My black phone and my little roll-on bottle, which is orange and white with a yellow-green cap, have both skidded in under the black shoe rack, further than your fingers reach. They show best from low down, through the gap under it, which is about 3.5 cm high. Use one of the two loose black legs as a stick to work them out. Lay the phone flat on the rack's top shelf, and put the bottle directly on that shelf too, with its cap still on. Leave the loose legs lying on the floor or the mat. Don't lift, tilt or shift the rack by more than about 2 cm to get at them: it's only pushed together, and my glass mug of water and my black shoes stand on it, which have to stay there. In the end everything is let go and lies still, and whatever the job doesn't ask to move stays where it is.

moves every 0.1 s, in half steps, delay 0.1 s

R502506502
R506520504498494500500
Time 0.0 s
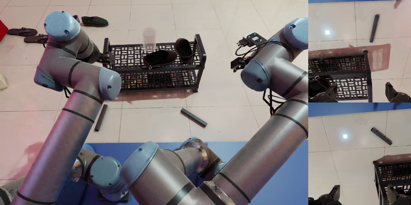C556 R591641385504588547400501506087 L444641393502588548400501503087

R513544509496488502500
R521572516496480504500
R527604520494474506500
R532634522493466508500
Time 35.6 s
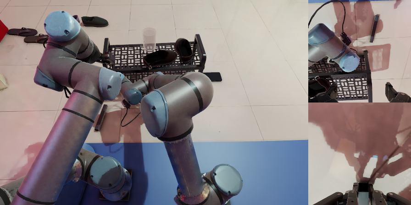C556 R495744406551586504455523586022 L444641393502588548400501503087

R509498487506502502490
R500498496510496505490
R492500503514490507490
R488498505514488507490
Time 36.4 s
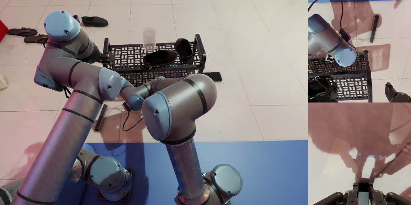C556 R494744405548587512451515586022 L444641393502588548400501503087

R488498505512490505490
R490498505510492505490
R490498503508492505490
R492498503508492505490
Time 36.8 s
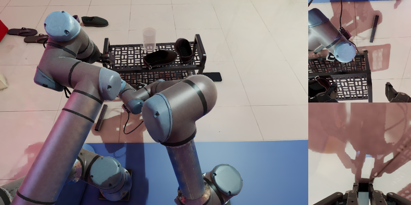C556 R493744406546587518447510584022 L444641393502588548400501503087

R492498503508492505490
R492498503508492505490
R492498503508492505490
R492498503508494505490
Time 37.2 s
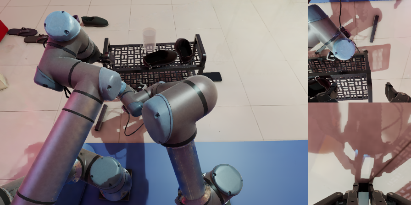C556 R492744406543587522444507582022 L444641393502588548400501503087

R492498503508494505490
R492498503508494505490
R494498504506494502490
R494498504506494502490
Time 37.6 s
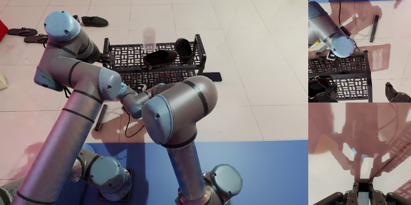C556 R491744407541587526442504581022 L444641393502588548400501503087

R494498504506494502490
R494498504506494502490
R496498502504496502490
R496498502
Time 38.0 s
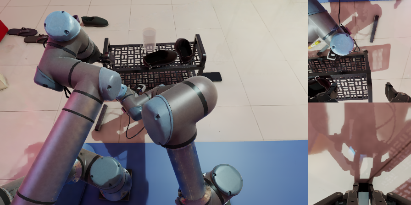C556 R490744407540587529440502580022 L444641393502588548400501503087

hold
hold
hold
hold
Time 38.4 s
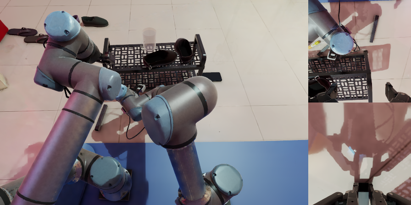C556 R490744407540587529439501579022 L444641393502588548400501503087

hold
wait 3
R502500500500500500540
R502500500500500500540
R502500500500500500540
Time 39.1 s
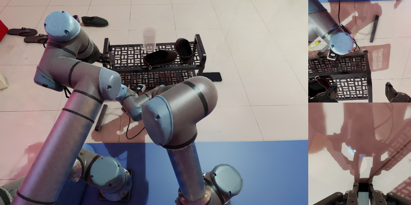C556 R490744407539587529439501579022 L444641393502588548400501503087

R500500500500500500540
R500500500500500500540
R500500500500500500540
R500500500500500500531
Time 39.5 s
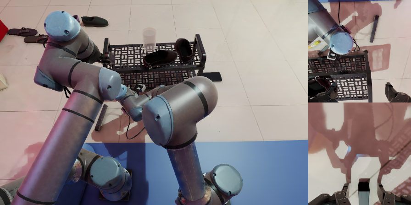C556 R490744407539587529439501579062 L444641393502588548400501503087

R500500500500500500525
R500500500500500500521
R500500500500500500509
hold
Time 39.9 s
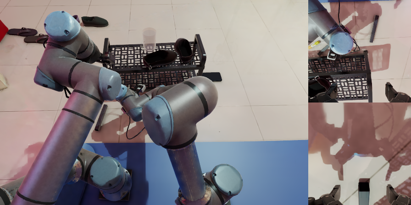C556 R490744407539587529439501579086 L444641393502588548400501503087

hold
hold
hold
hold
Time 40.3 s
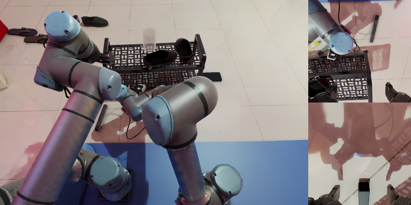C556 R490744407539587529439501579087 L444641393502588548400501503087

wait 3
R500488500
R500476500
R514466497495500508500
R527460494491500513500
R538458497489502519500
R546460495488504521500
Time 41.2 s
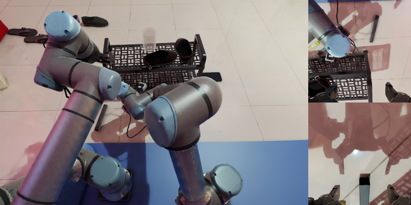C556 R492740407536589528439500579087 L444641393502588548400501503087

R540466499491504517500
R534472500493504516500
R522482500495504510500
R514490499498502506500
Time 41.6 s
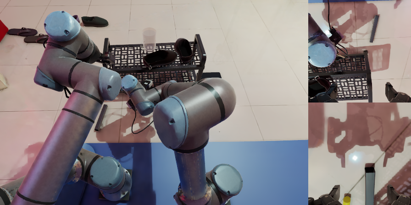C556 R496736407530592524441499580087 L444641393502588548400501503087

R508496499
R504498500
hold
hold
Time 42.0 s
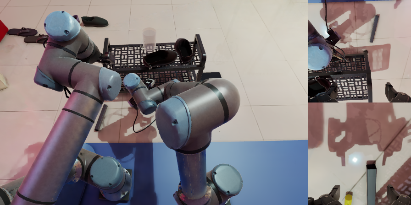C556 R497735407529593523441498581087 L444641393502588548400501503087

R516504505496502504500
R555514520487508511500
R608522534474514524500
R657530546465522538500
R685528550462526549500
R685522548468526552500
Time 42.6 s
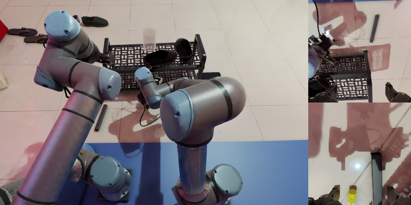C556 R508737410522597513445501584087 L444641393502588548400501503087

R654512535477522546500
R607506524486516533500
R563502513492510522500
R534500506497506512500
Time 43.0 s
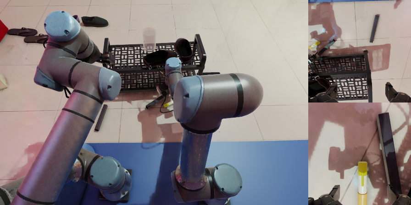C556 R527739415504600501453501589087 L444641393502588548400501503087

R516500501
R506500500
hold
hold
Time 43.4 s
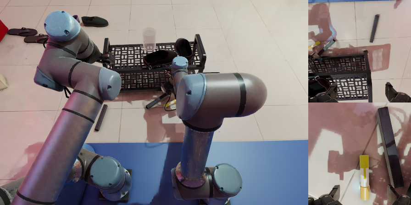C556 R530739416500600500455500589087 L444641393502588548400501503087

hold
hold
hold
R498502500500498498460
R498504502500498498460
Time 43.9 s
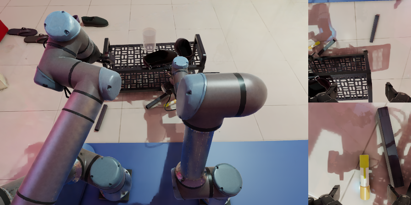C556 R530739416500600500455500589087 L444641393502588548400501503087

R496506502500496498460
R496506502
R496508504498496500468
R496508504498496500481
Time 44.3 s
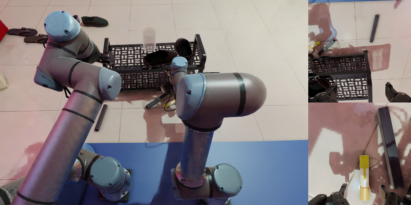C556 R530740416500600500454500589049 L444641393502588548400501503087

R496508504498496500495
R496508504
R496508502
R498508502
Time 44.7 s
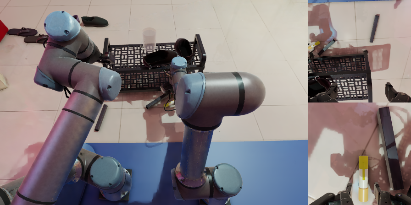C556 R529741416500600500453500588043 L444641393502588548400501503087

R498510502
R500510502
R500510502
R500510502
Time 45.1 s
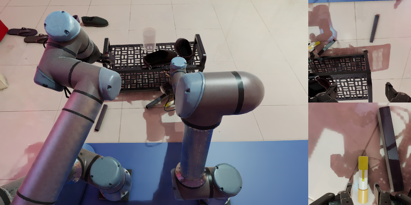C556 R529741416500600500453501588043 L444641393502588548400501503087

R500510500
R500510500
R500510500
R500510498
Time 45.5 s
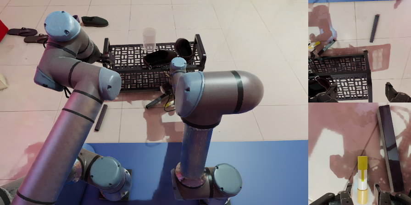C556 R529742417500600500453500588043 L444641393502588548400501503087

R500510498
R500510498
R500510498
R500510498
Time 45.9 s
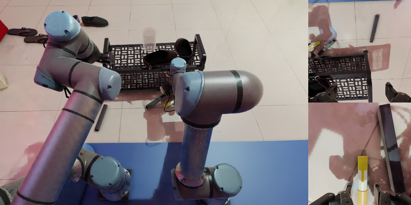C556 R529743417500600500453500588043 L444641393502588548400501503087

R500512498
R500512498
R500512498
R500512498
